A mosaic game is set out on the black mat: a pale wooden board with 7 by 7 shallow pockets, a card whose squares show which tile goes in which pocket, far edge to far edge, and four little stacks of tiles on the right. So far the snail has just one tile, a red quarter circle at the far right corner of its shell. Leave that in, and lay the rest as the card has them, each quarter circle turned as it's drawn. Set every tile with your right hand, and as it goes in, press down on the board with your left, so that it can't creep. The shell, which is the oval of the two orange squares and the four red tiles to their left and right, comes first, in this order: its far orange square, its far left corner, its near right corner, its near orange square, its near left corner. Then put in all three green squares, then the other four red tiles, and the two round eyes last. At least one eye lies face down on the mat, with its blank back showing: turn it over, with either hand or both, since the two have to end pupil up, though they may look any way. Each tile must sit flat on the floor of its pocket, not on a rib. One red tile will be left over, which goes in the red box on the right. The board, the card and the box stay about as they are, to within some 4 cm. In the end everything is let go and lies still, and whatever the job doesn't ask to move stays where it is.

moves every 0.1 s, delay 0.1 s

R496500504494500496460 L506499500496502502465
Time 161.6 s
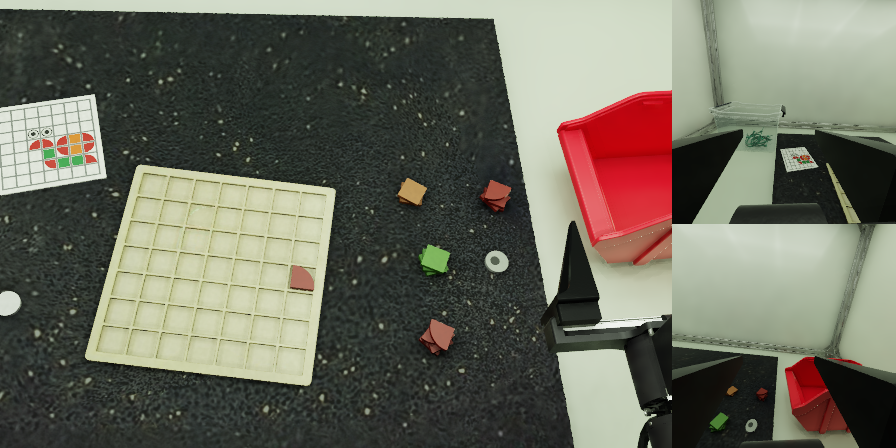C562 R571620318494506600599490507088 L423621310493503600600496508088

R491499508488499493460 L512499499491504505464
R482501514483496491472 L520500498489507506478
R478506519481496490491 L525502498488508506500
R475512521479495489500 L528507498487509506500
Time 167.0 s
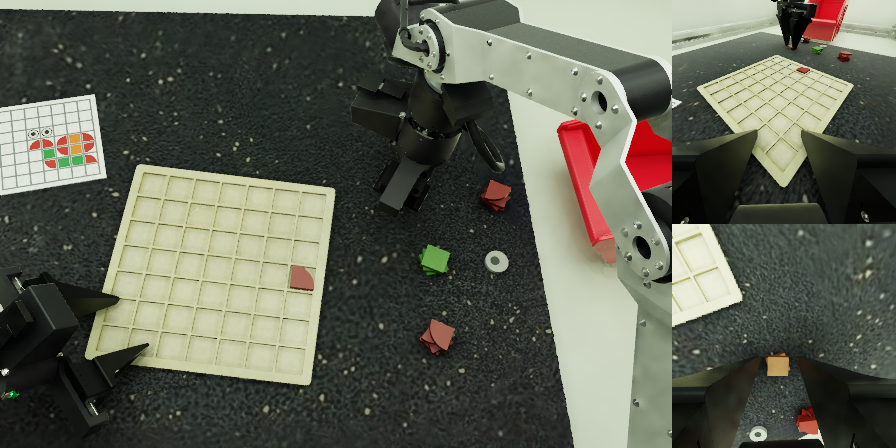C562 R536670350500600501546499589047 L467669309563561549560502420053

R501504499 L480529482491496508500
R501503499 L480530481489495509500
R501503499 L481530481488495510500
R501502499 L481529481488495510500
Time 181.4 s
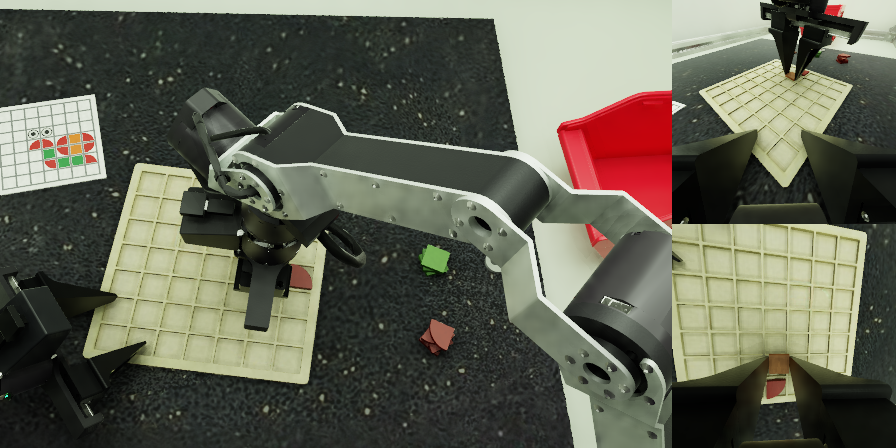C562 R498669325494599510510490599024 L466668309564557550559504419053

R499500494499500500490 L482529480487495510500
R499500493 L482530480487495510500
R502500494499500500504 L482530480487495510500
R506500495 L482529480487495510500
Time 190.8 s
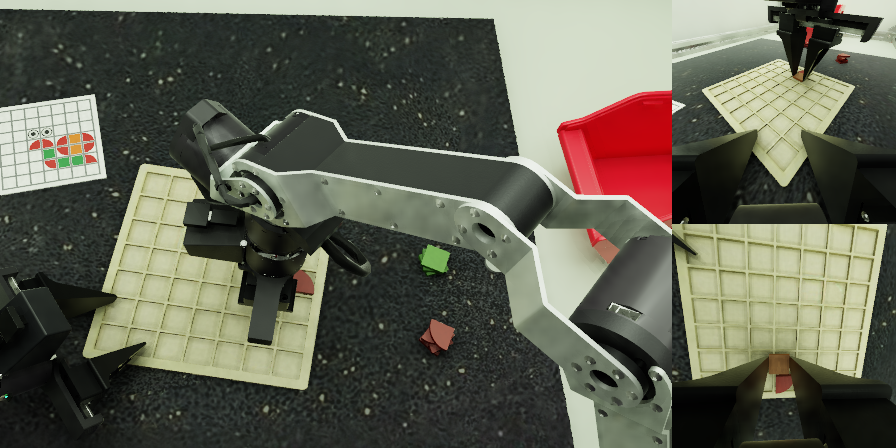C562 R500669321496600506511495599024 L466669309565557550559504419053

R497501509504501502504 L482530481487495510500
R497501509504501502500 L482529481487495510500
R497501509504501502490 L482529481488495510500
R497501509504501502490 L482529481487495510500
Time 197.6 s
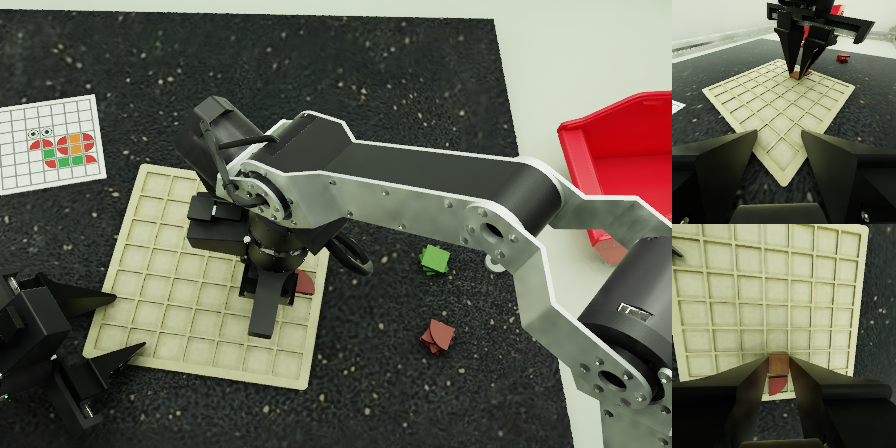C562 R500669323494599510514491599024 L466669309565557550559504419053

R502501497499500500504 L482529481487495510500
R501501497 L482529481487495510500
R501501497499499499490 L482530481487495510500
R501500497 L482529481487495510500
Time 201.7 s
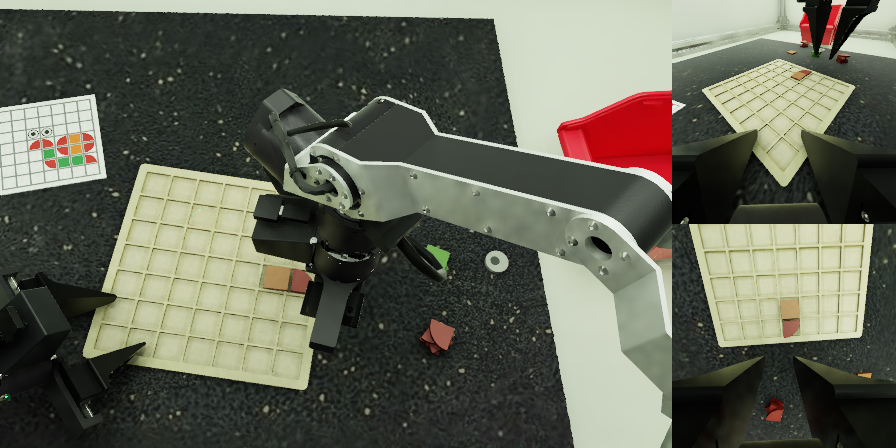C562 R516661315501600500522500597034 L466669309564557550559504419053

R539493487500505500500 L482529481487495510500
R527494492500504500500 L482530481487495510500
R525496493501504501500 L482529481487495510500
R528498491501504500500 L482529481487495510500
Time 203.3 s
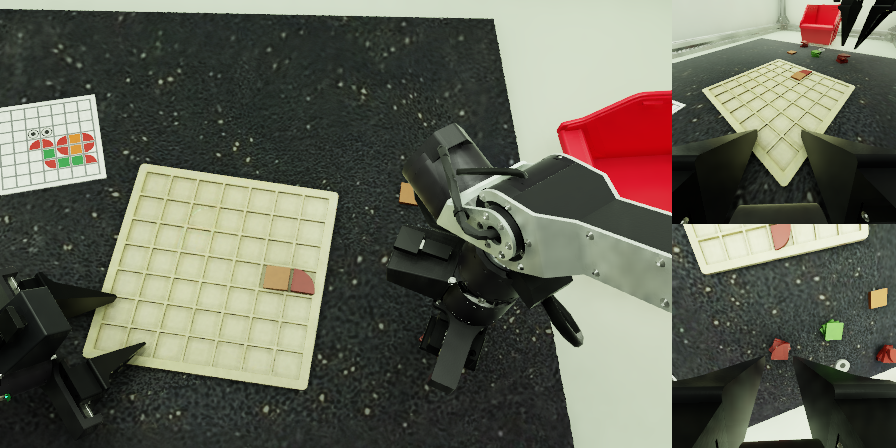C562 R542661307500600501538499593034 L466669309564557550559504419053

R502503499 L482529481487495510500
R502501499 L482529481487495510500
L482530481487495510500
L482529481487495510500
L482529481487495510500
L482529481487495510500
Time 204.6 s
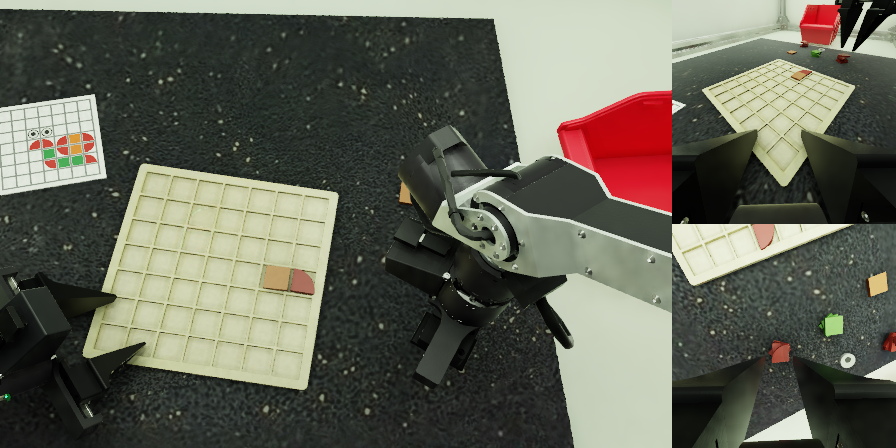C562 R541662308501600500553499585034 L466669309564558550559504420053

R471496512500516500500 L483529481487495510500
R471497512500516500500 L482529481487495510500
R471499512500516500500 L482529481487495510500
R471499512500517500500 L483529481487495510500
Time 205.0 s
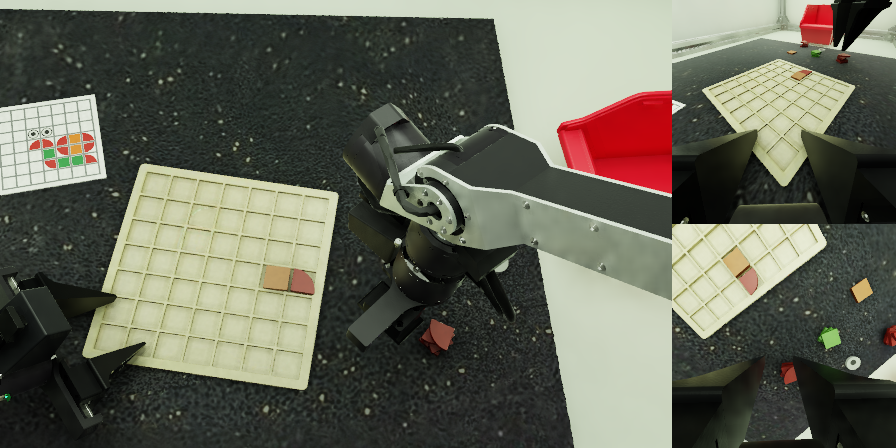C562 R531660312500600500573499568034 L466669309564558550559504420053

R471500511500517500500 L483529481487495510500
R471501511500517499500 L482529481487495510500
R471501511499516499500 L482529481487495510500
R470502512500516500500 L482529481487495510500
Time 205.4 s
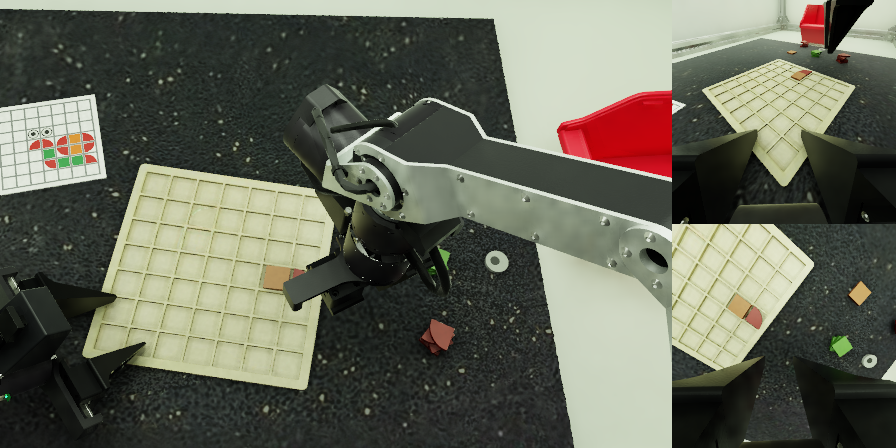C562 R521660316500600500589500545034 L466669309564558550559504420053

R470503512500517500500 L482530481487495510500
R472504511500516499500 L482529481487495510500
R481503507500509499500 L482529481487495510500
R484504506500508500500 L482529481487495510500
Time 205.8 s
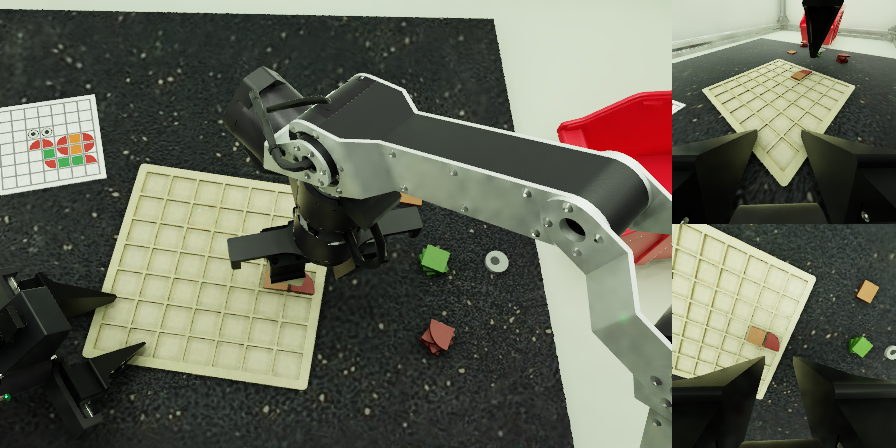C562 R511660320500600500597500523034 L466669309564558550559504420053

R484503506500510500500 L482530481487495510500
R483503506500509500500 L482529481487495510500
R488503504500505499500 L483529481487495510500
R491503503500507499500 L483529481487495510500
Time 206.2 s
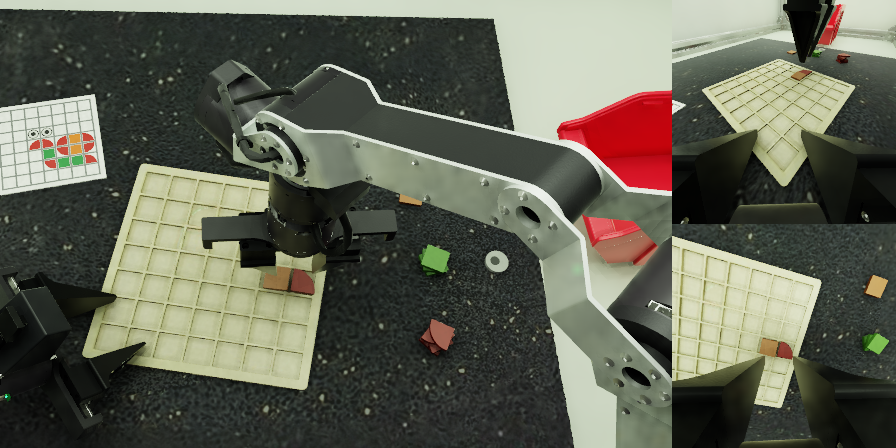C562 R506661322500600500600500509034 L466669309564558550559504420053

R491503503500510500500 L482529481487495510500
R490502503500510500500 L482529481487495510500
R493502502500506500500 L483529481487495510500
R495504500501505500500 L483529481487495510500
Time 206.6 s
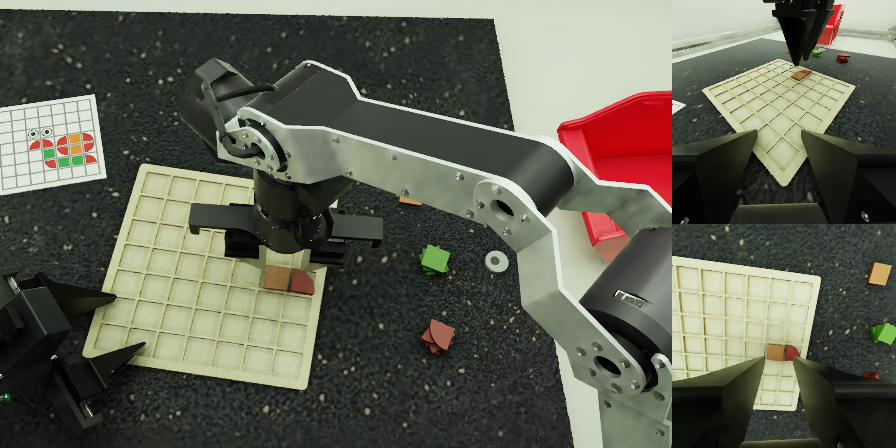C562 R503663323500600499600500496034 L466669309564558550559504420053

R497506500501507500500 L482529481487495510500
R497506500500506500500 L482529481487495510500
R499504499 L482529481487495510500
R499502499 L482529481487495510500
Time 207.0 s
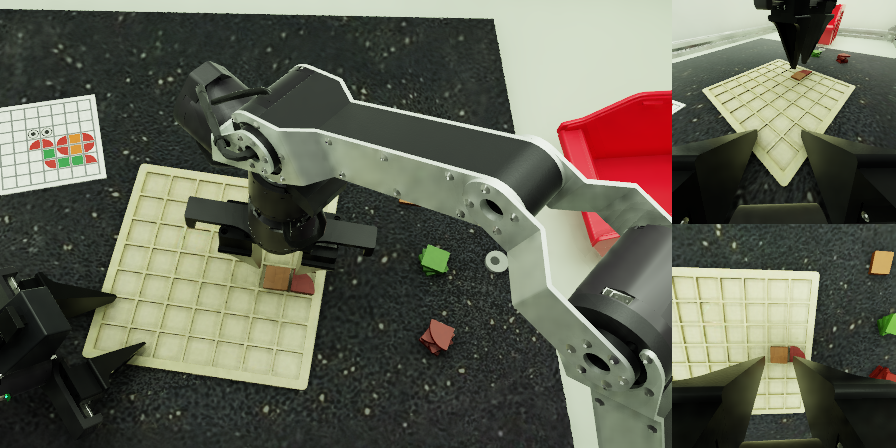C562 R502664323500600500599500487034 L466669309564558550559504420053

L483529481487495510500
L483529481487495510500
L482529481487495510500
L482529481487495510500
L483529481487495510500
L482529481487495510500
L482529481488495510500
L483529481487495510500
L482529481487495510500
R500505499 L482530481487495510500
R500509498 L483529481487495510500
R501511497 L483529481487495510500
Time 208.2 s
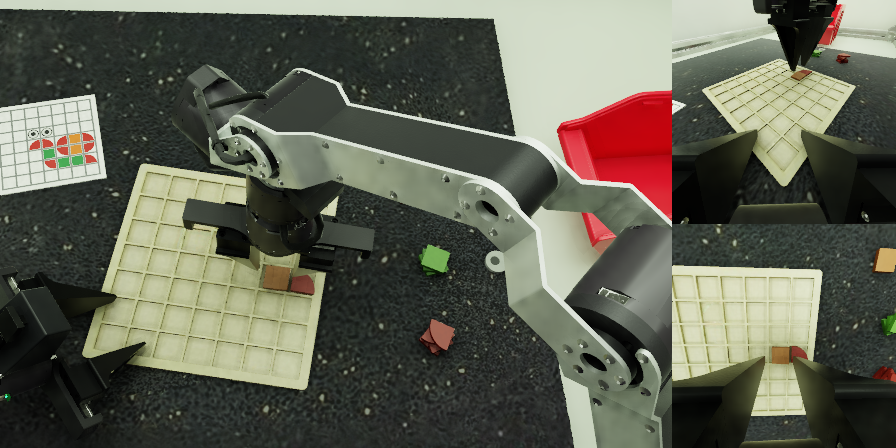C562 R502665323499600500599501487034 L466669309564558550559504420053

R502511498 L482529481487495510500
R500507499 L482530481487495510500
R498503500 L483529481487495510500
R497501501 L483529481487495510500
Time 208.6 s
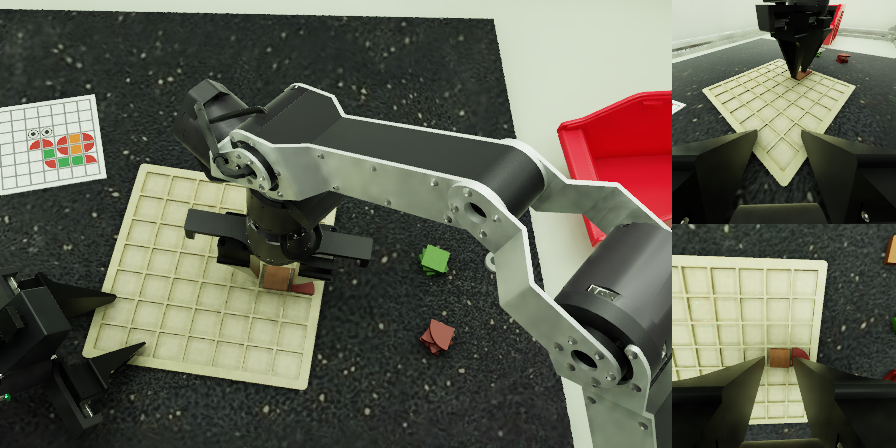C562 R502668322500600500599500487034 L466669309564558550559504420053

R497501501 L482529481487495510500
R496500502 L482529481487495510500
R496500502 L482529481487495510500
R496500501 L483529481487495510500
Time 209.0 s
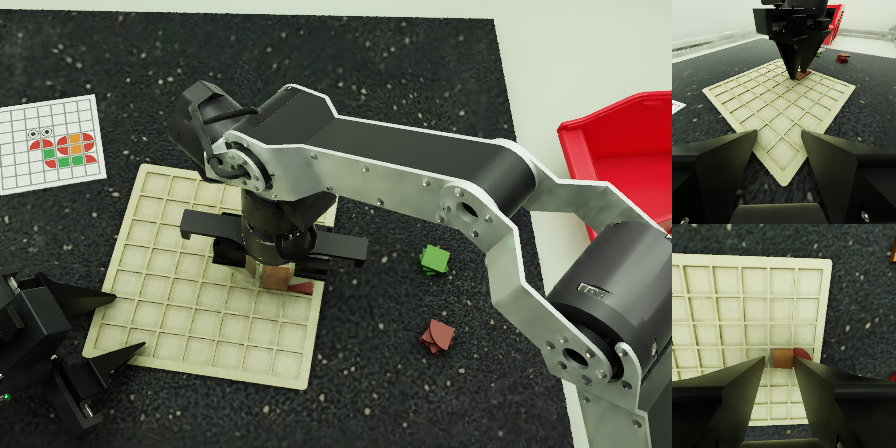C562 R501669322500600500599500487034 L466669309564558550559504420053

R497500501 L483529481487495510500
R498495501 L482529481487495510500
R498490501 L482529481487495510500
R502485501 L483529481487495510500
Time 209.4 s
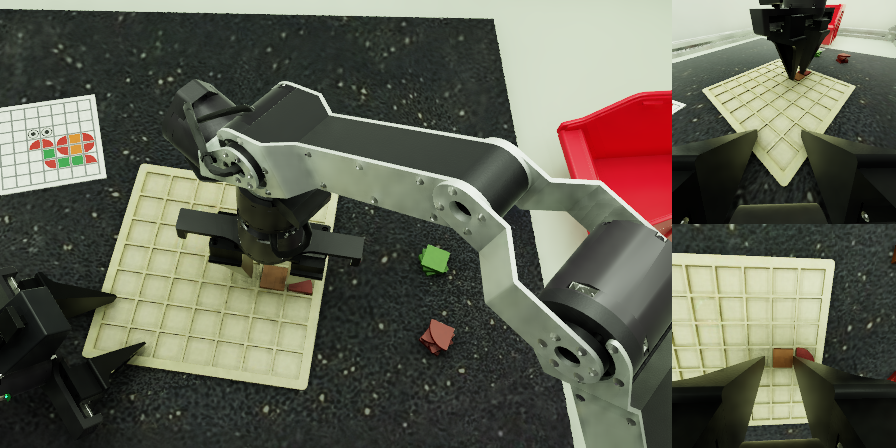C562 R500668322501600499599499487034 L466669309564558550559504420053

R507483500 L483529481487495510500
R506487500 L483529481487495510500
R503492501 L482530481487495510500
R503497501 L482529481487495510500
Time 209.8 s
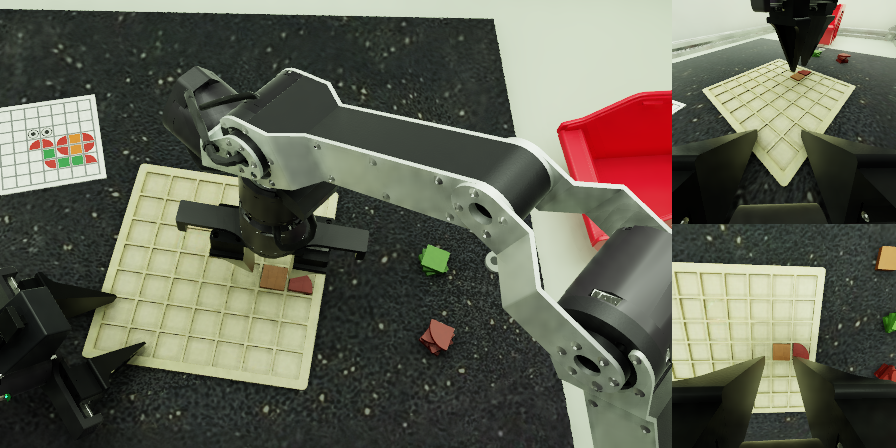C562 R500664322500600500599500487034 L466669309564558550559504420053

R503499501 L483529481488495510500
R503499501 L483529481487495510500
R502499501 L482529481487495510500
L483530481487495510500
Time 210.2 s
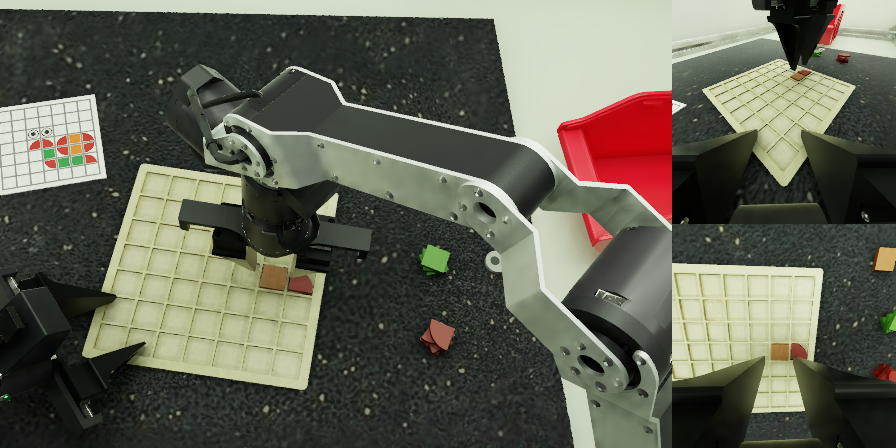C562 R501664322500600500599500487034 L466669309564558551559505420053

L483530481487495510500
L482529481487495510500
R505498498500494500500 L482529481487495510500
R511496496500487500500 L483529481487495510500
R518493493501484500500 L483530481487495510500
R523492491501483500500 L482529481487495510500
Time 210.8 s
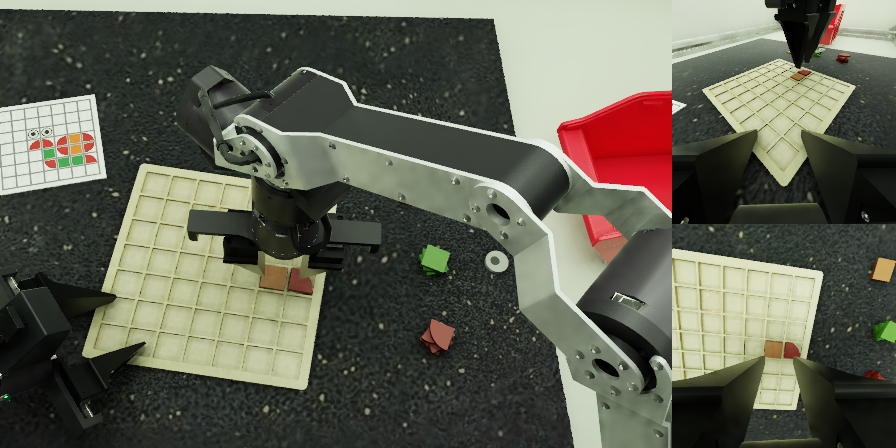C562 R504663321501600499600499500034 L466669309564558551559505420053

R526491489501482501500 L483529481487495510500
R527492490501482501500 L483529481487495510500
R527493490501482501500 L483529481487495510500
R527494490501483501500 L482529481487495510500
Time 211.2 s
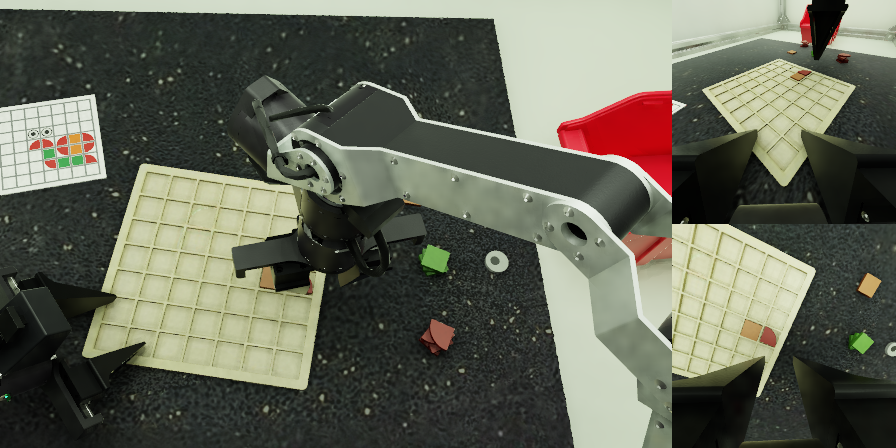C562 R514661317501600499596499528034 L466669309564558551559505420053

R527494490500483501500 L483529481487495510500
R527495490500482501500 L483530481487495510500
R527496490501483501500 L483530481487495510500
R526497489501483501500 L482529481487495510500
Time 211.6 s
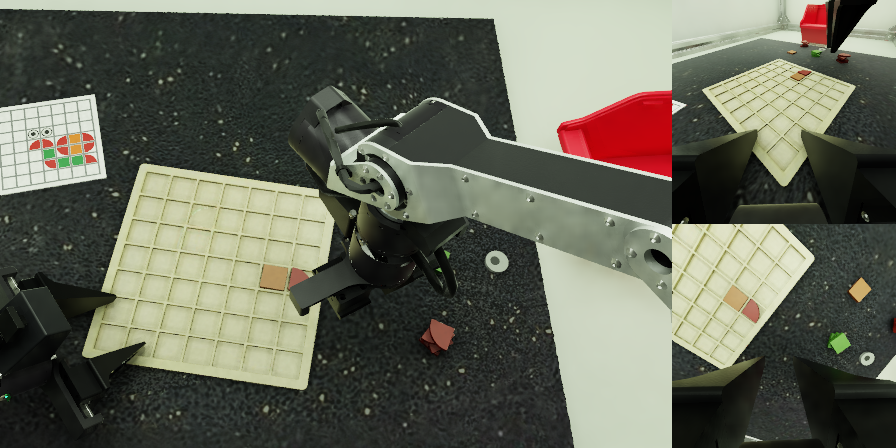C562 R525660314501600499585499553034 L466669309564558551559505420053

R526498489501483501500 L483529481487495510500
R526498490501483501500 L483529481487495510500
R517498494501490501500 L483529481487495510500
R514499495501492501500 L483529481487495510500
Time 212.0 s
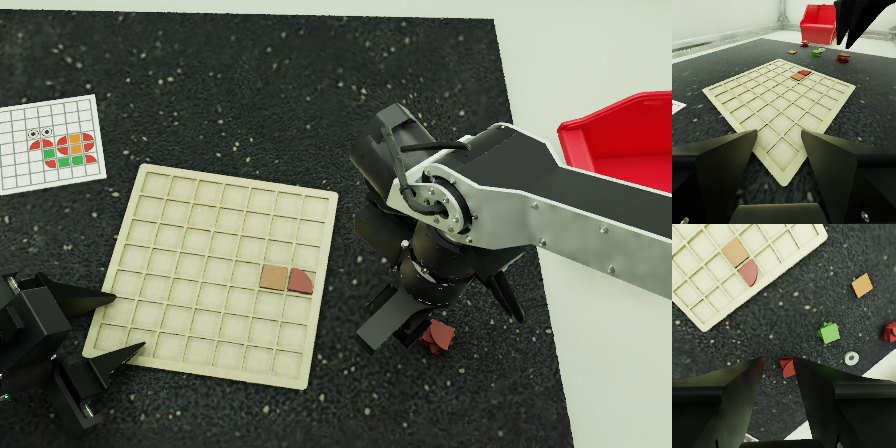C562 R535659310501600499569500572034 L466669309564558551559505420053

R513501495501490501500 L483529481487495510500
R514502494500491500500 L482530481487495510500
R509501496501494500500 L482529481487495510500
R507501498501492501500 L483529481487495510500
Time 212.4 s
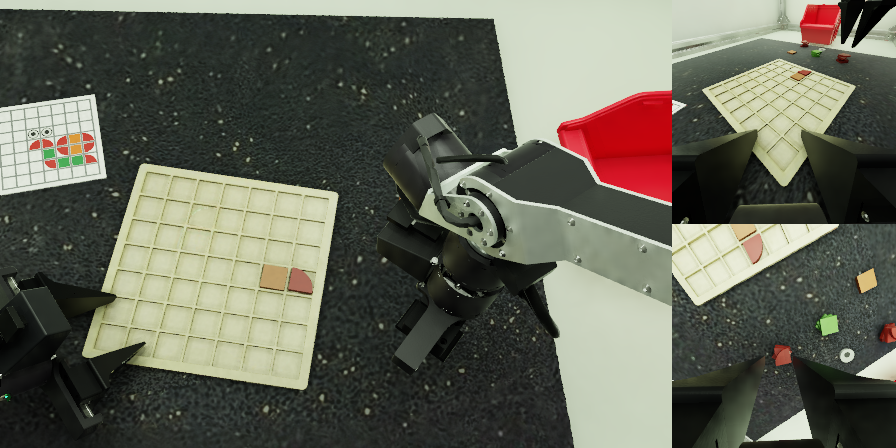C562 R540660308501600499559500581034 L466669309564558551559505420053

R507501498501490501500 L483530481487495510500
R507502498500491500500 L483529481487495510500
R505501498500493500500 L482529481487495510500
R502504500500493500500 L482529481487495510500
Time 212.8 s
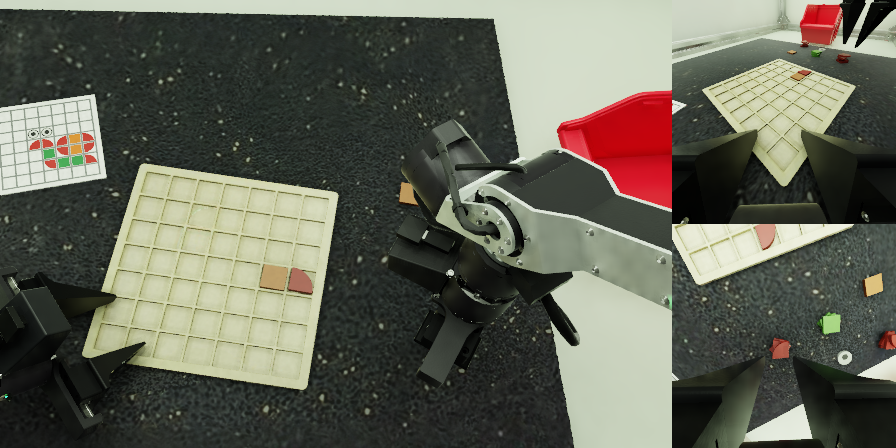C562 R543660307501600500548500588034 L466669309564558551559505420053

R500506501501493500500 L483529481487495510500
R500507500500493500500 L483530481487495510500
R500505499500496500500 L483529481487495510500
R500503500 L482529481487495510500
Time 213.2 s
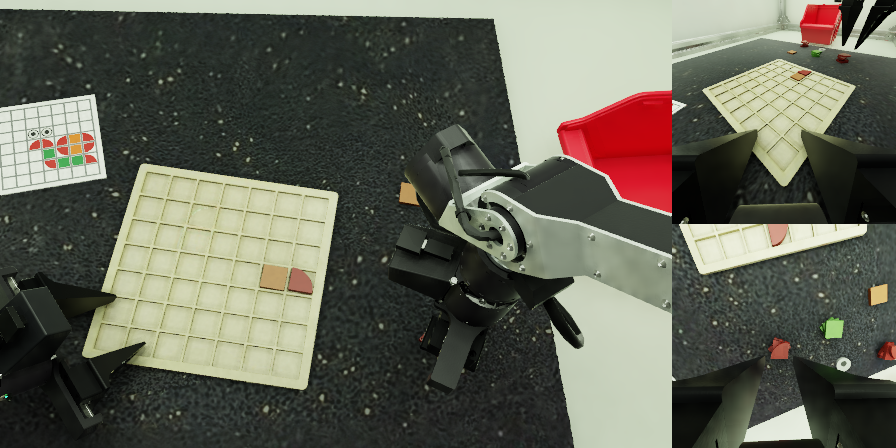C562 R543662307501600501539499592034 L466669309564558551559505420053

L482529481487495510500
L483529481487495510500
L483529481487495510500
L482529481487495510500
L483529481487495510500
L483529481487495510500
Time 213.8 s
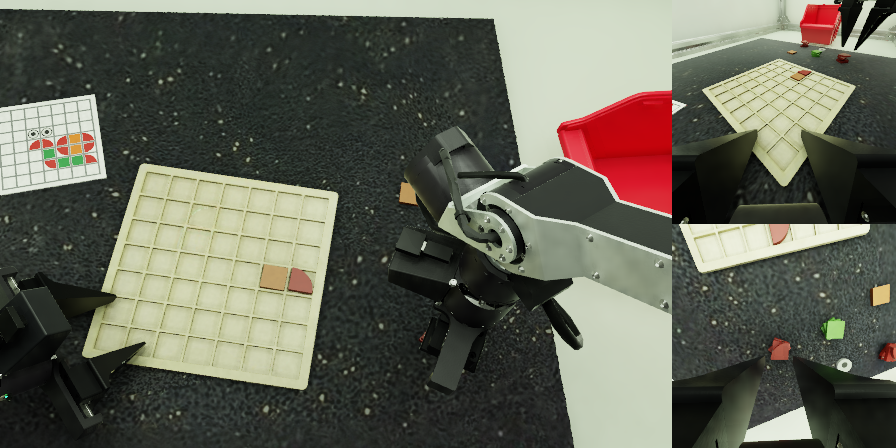C562 R543662307501600501539499592034 L466669309564558551559505420053

L483529481487495510500
L483529481487495510500
R500503500 L483530481487495510500
R501506500 L483529481487495510500
R502508499 L483529481487495510500
R502507499 L483529481487495510500
R501507499 L483529481487495510500
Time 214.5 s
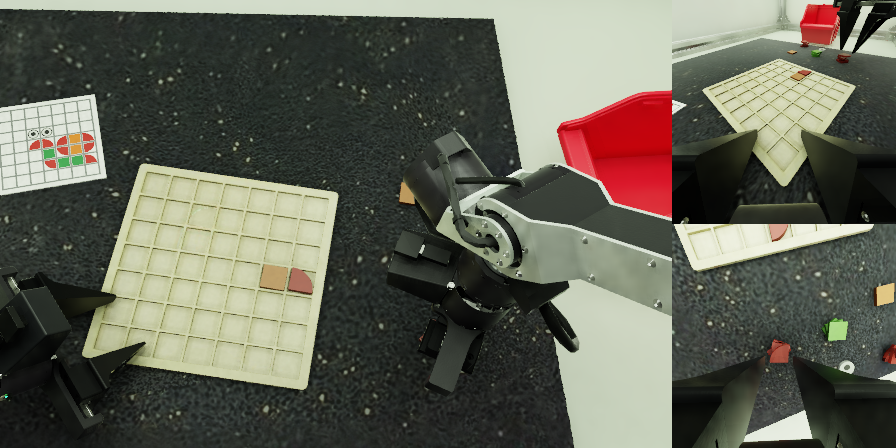C562 R543664307500600501539499592034 L466669309564558551559505420053

R501507499 L483529481487495510500
R501504499 L482530481487495510500
R501502499 L483529481487495510500
L483529481487495510500
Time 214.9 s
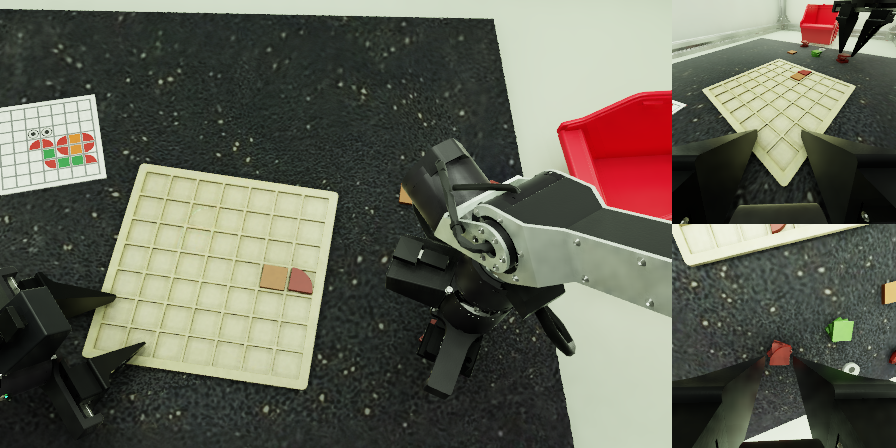C562 R543666307501600501539499592034 L466669309564558551559505420053

L483529481487495510500
L483529481487495510500
L483529481487495510500
L483530481487495510500
L483529481487495510500
R500500500500499500482 L482529481487495510500
R500500500500499500482 L483529481487495510500
R500500500500500500490 L483530481487495510500
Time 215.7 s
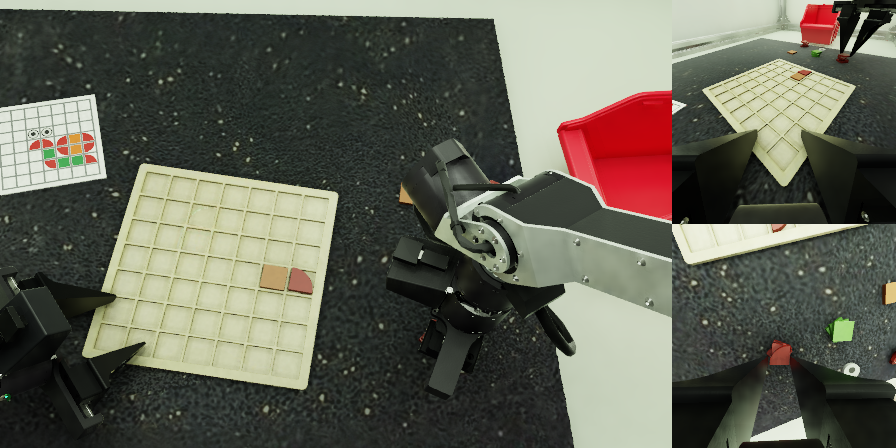C562 R543666307501600501539499592025 L466669309564558551559505420053

R500500500500500500494 L483529481487495510500
R500500500500500500494 L483529481487495510500
R500500500500500500494 L483529481487495510500
R500494500500500500504 L483529481487495510500
R500488500 L483529481487495510500
R493487502500507501500 L482530481487495510500
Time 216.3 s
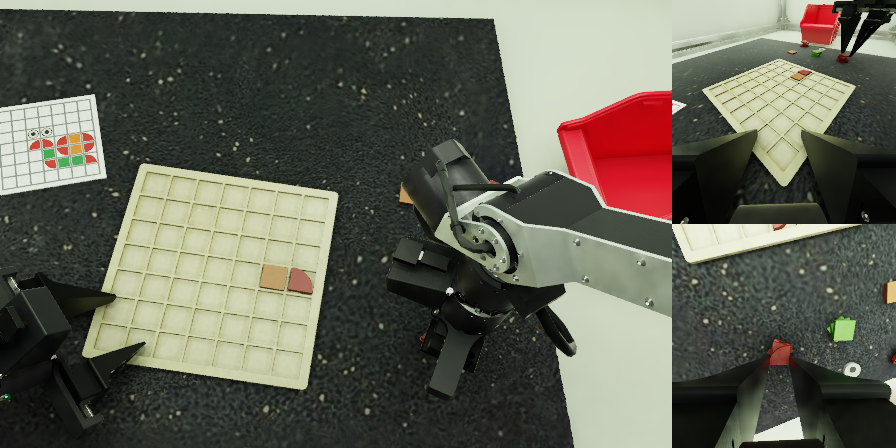C562 R544666306501600499538500592023 L466669309564558551559505420053

R485488507501514502500 L483530481487495510500
R475490510500516502500 L483529481487495510500
R468492510499516502500 L483529481487495510500
R465495511499517502500 L482530481487495510500
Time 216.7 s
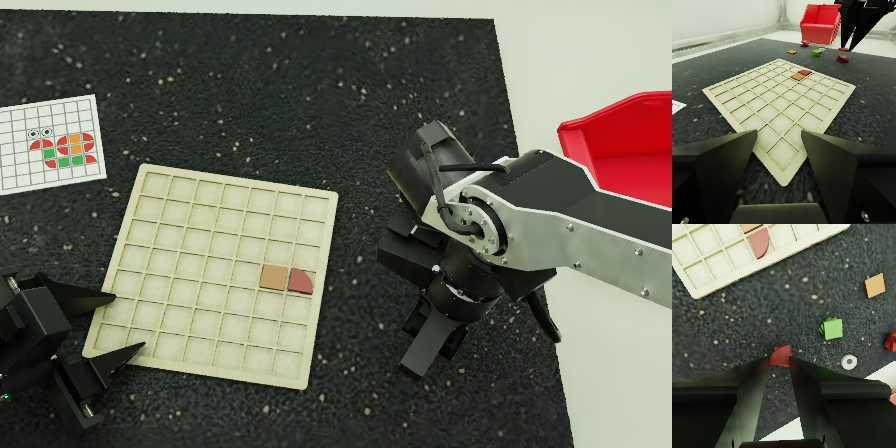C562 R538662309500600500557500582023 L466669309564558551559505420053

R464497510498517502500 L482530481487495510500
R464499510498517501500 L483529481487495510500
R464501510498516501500 L483529481487495510500
R464502509498516501500 L483529481487495510500
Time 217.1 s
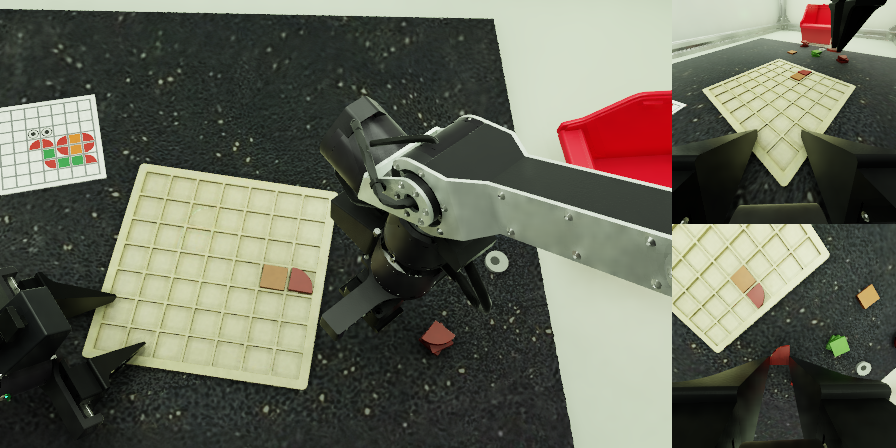C562 R525660313497600499577503563023 L466669309564558551559505420053

R465503509498517501500 L483529481487495510500
R464504509497517501500 L483529481487495510500
R464504509497517501500 L483529481487495510500
R464506510497517501500 L483529481487495510500
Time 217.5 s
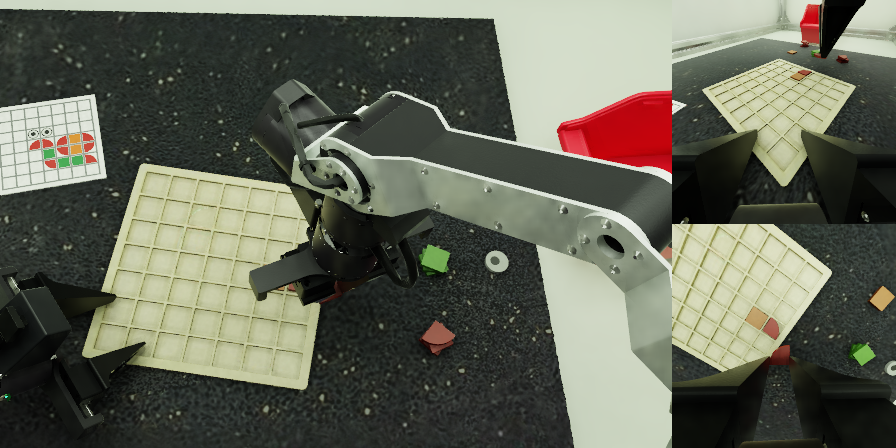C562 R513661316495600497591506540023 L466669309564558551559505420053

R465507509497517500500 L483530481487495510500
R477506505498509500500 L482530481487495510500
R480507504498508500500 L483529481487495510500
R480506504498511500500 L483529481487495510500
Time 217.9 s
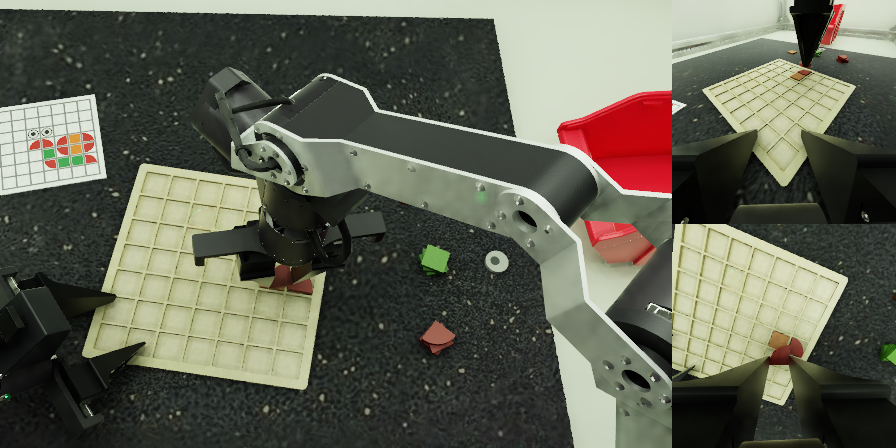C562 R502663319494600496598507520023 L466669309564558551559505420053

R478506505499510501500 L482529481487495510500
R486504502499505501500 L483529481487495510500
R489504501498507500500 L483529481487495510500
R489504501498511500500 L482530481487495510500
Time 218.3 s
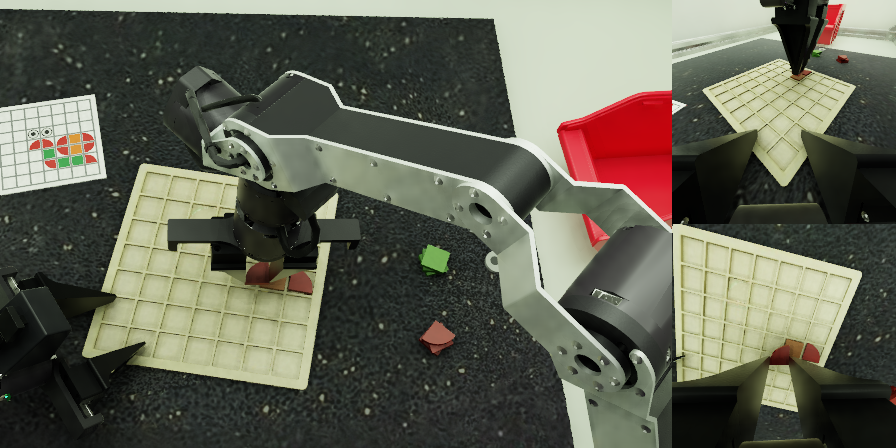C562 R497665321493600495599508507023 L466669309564558551559505420053

R489505501499510501500 L483530481487495510500
R492504500499506501500 L483529481487495510500
R495504499499505501500 L483529481487495510500
R496505499499507501500 L483529481487495510500
